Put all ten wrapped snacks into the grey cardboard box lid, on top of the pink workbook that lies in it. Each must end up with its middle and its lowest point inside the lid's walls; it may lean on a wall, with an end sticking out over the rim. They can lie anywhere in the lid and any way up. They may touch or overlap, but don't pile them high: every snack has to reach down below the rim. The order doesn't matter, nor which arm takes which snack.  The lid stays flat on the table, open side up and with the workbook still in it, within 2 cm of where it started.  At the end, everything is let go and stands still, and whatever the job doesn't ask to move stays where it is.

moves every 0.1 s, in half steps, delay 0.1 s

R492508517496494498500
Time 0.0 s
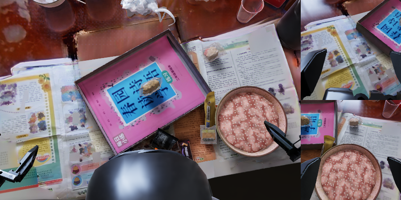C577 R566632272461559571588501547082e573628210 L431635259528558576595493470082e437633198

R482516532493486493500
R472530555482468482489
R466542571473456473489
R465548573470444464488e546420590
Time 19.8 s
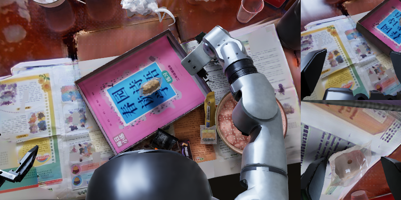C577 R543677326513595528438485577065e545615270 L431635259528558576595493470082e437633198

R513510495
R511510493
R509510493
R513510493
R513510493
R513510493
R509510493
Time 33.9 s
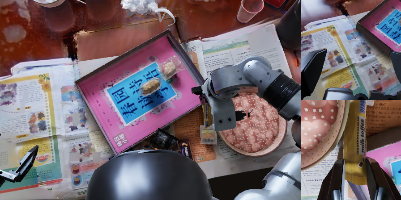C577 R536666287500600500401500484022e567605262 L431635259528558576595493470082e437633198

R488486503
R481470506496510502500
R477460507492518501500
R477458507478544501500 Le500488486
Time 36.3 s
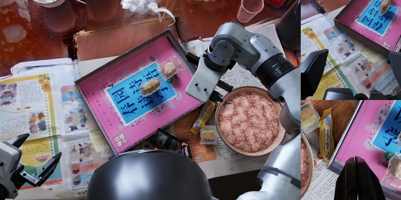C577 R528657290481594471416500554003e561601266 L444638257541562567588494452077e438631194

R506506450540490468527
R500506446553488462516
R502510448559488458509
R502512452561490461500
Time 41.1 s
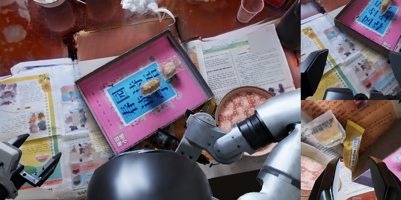C577 R532666273517596524413504549034e560601267 L443638257541562567588494452077e438631194

R506510505
R506510505
R508510503
R506510503
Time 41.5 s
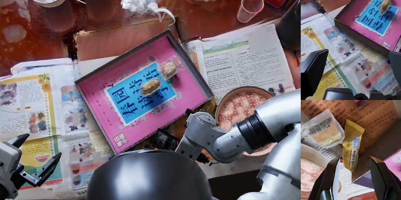C577 R532667273517596524413503550034e560602267 L443638257541562567588494452077e438631194

R508510503
R507510505
R506512503
R508512503
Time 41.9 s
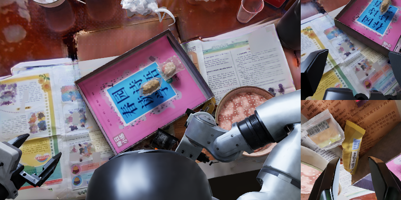C577 R532669274517596524413503550034e560603267 L443638257541562567588494452077e438631194

R506508503
R506508503
R506510503
R506512503
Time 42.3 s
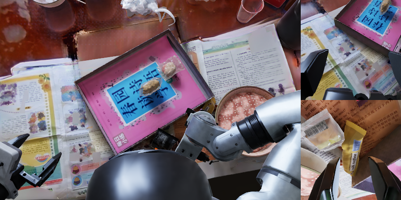C577 R532670274517596524413503550034e560603267 L443638257541562567588494452077e438631194

R506512503
R506512501
R506510501
R506510501
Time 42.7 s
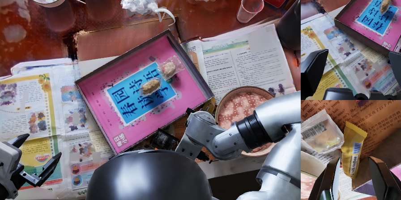C577 R533671275517596524413503550034e560604267 L443638257541562567588494452077e438631194

R506510503
R508512503
R506512501
R506512501
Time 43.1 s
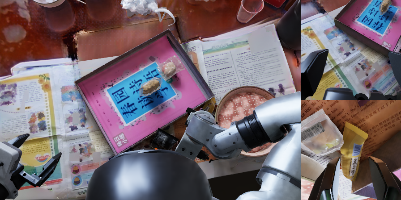C577 R533673275517595524413503550034e560605266 L443638257541562567588494452077e438631194

R506512501
R508512503
R508512501
R506512501
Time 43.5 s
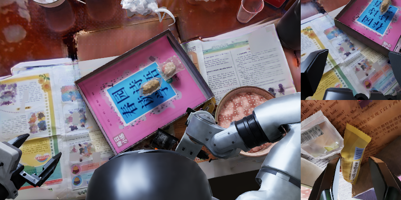C577 R533674276517595524413503550034e560606266 L443638257541562567588494452077e438631194

R506512501
R506510501e509510493
R508510501e509510493
R503508506
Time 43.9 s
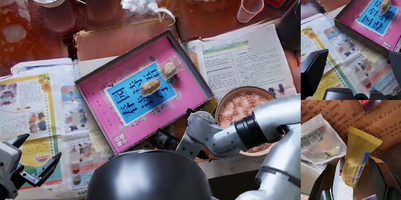C577 R534676275517596523413503550034e561607266 L443638257541562567588494452077e438631194

R503508508
R504506504500502500495
R502504502500502502495
R502502502500502502490
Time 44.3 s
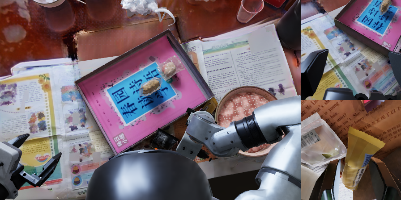C577 R534677276517596524413504550031e561608265 L443638257541562567588494452077e438631194

R504500502500504500490
R504500500500502500490
R506502501500504498490
R506502501500504500490
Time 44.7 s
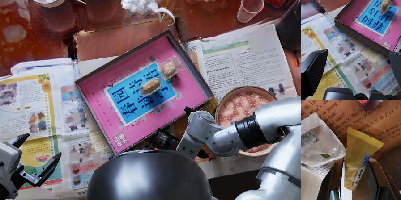C577 R534677276517596524413503549022e561608265 L443638257541562567588494452077e438631194

R504500500500502500495
R504500500500502500495
R504500500500502500495
R504500500500502500505
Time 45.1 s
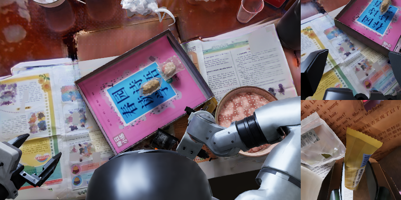C577 R534677276517596524413503550022e562608265 L443638257541562567588494452077e438631194

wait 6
R498494500
R498488500
R498476498
R496466498
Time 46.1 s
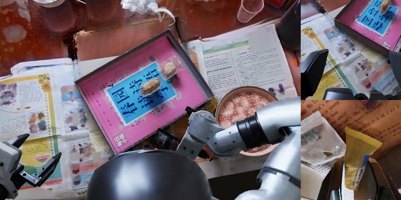C577 R534676276517596524414503550022e562607265 L443638257541562567588494452077e438631194

R494466497
R496472496
R498484498
R498492500
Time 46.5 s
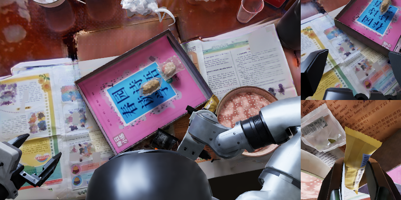C577 R534671275517596524413502550022e563604265 L443638257541562567588494452077e438631194

R498496502
hold
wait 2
R498474502
R498450502
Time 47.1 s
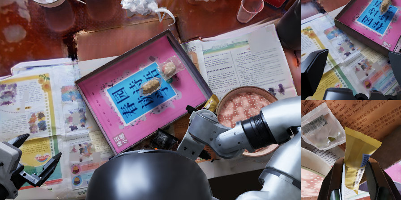C577 R534670276517596524414502550022e563603265 L443638257541562567588494452077e438631194

R480436516498514502500
R463438526494528503500
R447464542491546507500 Le498482486
R443486554493560509500 Le496480481
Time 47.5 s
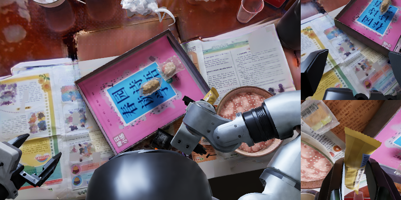C577 R529660279518596521418502558022e560599267 L443638257540562567588494452077e438631193

R448522552495562509500e432524530 L504496500
R460544550497560508500e437532521 L504494504
R482560532500540504500 L502496502
R497564522502524502500
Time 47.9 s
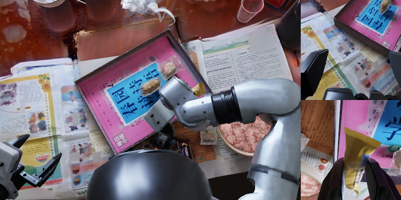C577 R520665286518598512440501580022e550603271 L444638256541562567588494452077e438629191

R505548513502510500500 L524504499500510500500
R503534510 L547510495500518502500e506484481
R503516508502502498514 L584520488500542504500e497438457
R501508506502500500514 L610524485502562504500
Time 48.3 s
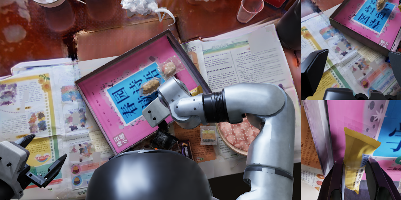C577 R520673286518598509446502584024e547609271 L448640255543564563585495447077e437626190

R499502506502500500509 L622520488506578503500
R499500506 L620514492510584499500
R499476506 L610516490510584501495
R496450504 L598522487509582505495
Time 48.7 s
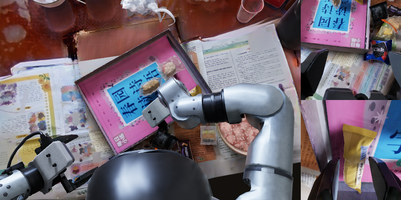C577 R520673287518598510446502584034e548609271 L467645253565567537551498414076e430611192

R511416493495514511500 L595530481507582505495
R526396481487528525500 L591534476504580504500e461424665
R552410472481544544500 L592544474502578502500e482504657
R558430468479550558500 L592548468496572500500
